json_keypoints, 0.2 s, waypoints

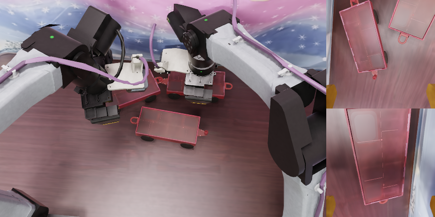R 378 -65 103, 26 -7 -96, 96 -5 27, 93. L 282 137 162, 26 -15 -95, -94 -24 -22, 93. Camera -79 -12 827, 44 4 -90, 9 -100 0
{"right": {"points": [346.4, -56.8, 218.4, 323.4, -62.5, 87.9, 432.2, -68.3, 117.8]}, "left": {"points": [249.9, 155.5, 276.2, 228.4, 123.6, 149.3, 334.7, 150.8, 174.4]}}

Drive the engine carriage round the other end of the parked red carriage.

{"right": {"points": [351.6, -42.0, 212.4, 329.8, -45.8, 81.6, 438.5, -49.5, 112.5]}, "left": {"points": [241.6, 164.7, 287.1, 224.8, 131.4, 159.9, 330.0, 160.7, 188.3]}}
